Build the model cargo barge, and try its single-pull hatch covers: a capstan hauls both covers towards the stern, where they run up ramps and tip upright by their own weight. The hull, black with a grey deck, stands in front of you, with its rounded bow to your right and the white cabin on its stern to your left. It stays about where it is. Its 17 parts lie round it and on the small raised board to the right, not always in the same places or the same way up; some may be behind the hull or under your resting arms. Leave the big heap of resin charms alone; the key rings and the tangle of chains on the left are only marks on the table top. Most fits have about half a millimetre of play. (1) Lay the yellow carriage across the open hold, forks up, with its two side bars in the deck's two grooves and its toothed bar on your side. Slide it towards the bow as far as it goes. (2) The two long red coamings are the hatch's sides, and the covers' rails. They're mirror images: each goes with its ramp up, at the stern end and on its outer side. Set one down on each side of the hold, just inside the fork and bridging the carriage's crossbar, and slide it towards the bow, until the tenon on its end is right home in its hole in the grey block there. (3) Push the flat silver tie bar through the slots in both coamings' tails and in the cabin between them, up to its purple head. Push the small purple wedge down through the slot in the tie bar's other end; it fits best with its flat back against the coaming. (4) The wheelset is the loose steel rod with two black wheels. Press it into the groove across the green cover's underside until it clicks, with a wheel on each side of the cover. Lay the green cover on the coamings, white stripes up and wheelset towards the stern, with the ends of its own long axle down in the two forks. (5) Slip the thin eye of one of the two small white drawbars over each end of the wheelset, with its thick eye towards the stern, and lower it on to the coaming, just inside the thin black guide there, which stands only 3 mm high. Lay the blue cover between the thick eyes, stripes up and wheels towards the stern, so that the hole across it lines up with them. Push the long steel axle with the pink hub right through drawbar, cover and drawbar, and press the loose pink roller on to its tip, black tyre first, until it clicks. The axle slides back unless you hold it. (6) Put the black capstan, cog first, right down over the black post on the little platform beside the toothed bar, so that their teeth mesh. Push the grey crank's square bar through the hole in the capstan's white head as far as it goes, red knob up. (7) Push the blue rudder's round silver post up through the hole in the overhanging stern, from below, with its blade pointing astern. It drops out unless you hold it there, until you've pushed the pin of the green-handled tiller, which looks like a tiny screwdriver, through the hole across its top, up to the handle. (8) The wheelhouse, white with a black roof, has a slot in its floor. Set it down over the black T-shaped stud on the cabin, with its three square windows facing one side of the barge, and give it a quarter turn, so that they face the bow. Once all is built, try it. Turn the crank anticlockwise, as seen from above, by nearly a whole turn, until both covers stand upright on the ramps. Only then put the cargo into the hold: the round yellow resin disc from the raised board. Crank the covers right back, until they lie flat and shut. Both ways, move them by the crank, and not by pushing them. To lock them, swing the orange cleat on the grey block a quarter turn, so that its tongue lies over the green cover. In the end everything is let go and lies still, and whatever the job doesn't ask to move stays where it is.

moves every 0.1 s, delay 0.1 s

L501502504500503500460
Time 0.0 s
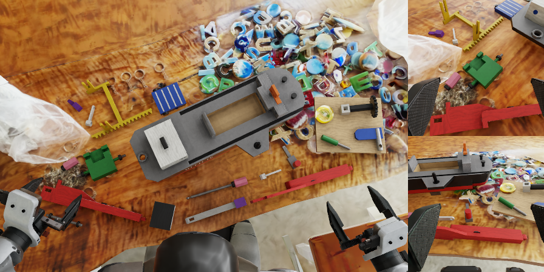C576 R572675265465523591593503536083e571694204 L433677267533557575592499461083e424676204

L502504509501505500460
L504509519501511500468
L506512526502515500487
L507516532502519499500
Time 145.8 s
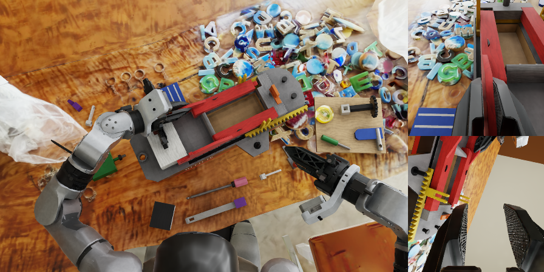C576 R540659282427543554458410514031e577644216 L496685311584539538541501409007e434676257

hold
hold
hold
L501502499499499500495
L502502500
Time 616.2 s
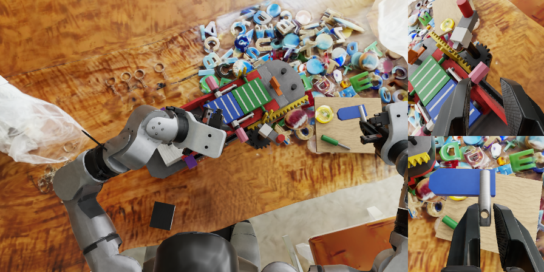C576 R586684303479570569597508522012e580650232 L516672291577564502472537411025e447662268

R483489506501495503490 L499499501506503501500
R483489506500495503490 L498498501507503501500
R485490505500496502490 L498498501506503501500
R485491505501496502490 L499498501506502501500
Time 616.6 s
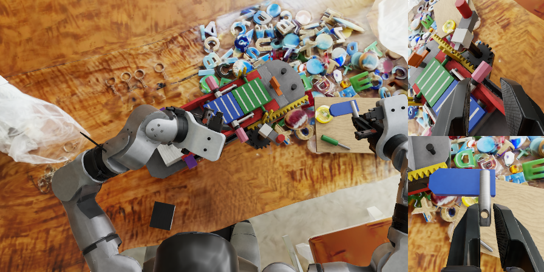C576 R581681305473569567596511527012e580650234 L515671291576565504469542415025e446662268

R484491505501496503490 L499498501506502501500
R481490506501494503490 L499498501507502501500
R480489505501494503490 L499497501507502501500
R482490505501495503490 L499497501507502501500
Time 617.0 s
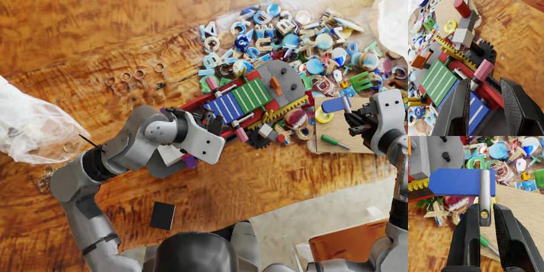C576 R576679306468568566594514531012e579649236 L515671291576565506466547419025e446662268

R482490505500495503490 L498497502507502501500
R481490505500495503490 L498498502507503501500
R484490504501496502490 L499498501506502501500
R484492503501496503490 L499498501506502501500
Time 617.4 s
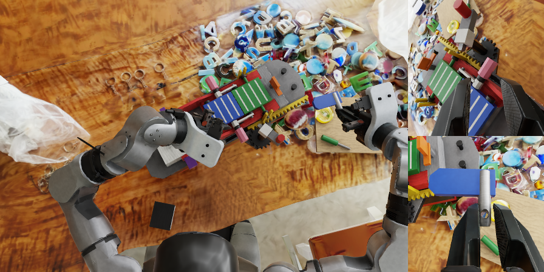C576 R571677308463567564592518535012e578649238 L515670292575565508463552423025e445661267

R482491504501495503490 L499498502506501501500
R479491504501494504490 L499497502507501500500
R479490504501495504490 L499497502507501500500
R479491503500495504490 L499497502507502500500
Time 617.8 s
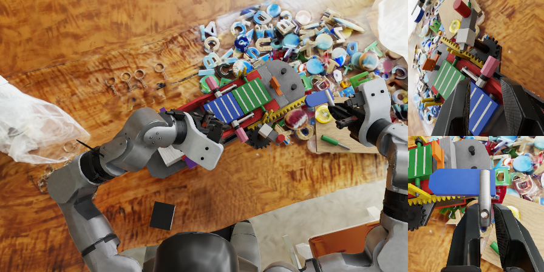C576 R566675309458566562590521539012e577649240 L515670292575565512462557427025e445661267

R479490504501494503490e497503510 L499497503507502500500
R480491504501494503490e497503510 L499497503507501501500
R483492503501495502490 L499498503505500501500
R483489503501496503490 L499499503506500500500
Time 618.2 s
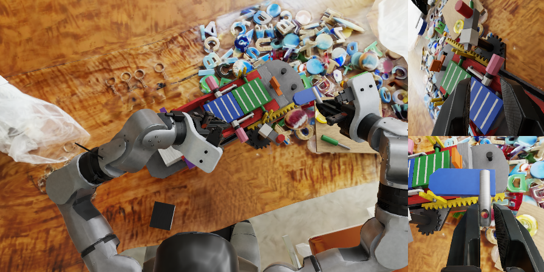C576 R560674310452565559587525543012e576649243 L515669292575565514460562432025e444661267

R481491502501495503490 L500497503506500500500
R479492502501494504490 L500497502507500500500
R480493501501494504490 L500497503507500500500
R478493502500494504490 L500497502508500500500
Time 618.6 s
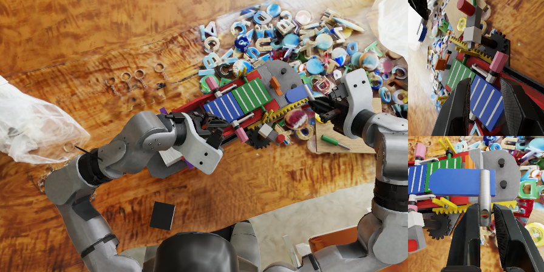C576 R555673311447563557584528547012e575649245 L515668293575564519459566437025e444661266

R478492502500494504490 L499497503507500500500
R478492502501494504490 L499497503507500500500
R482492501501495503490 L500498503506500500500
R481493500501495503490 L500498503506499500500
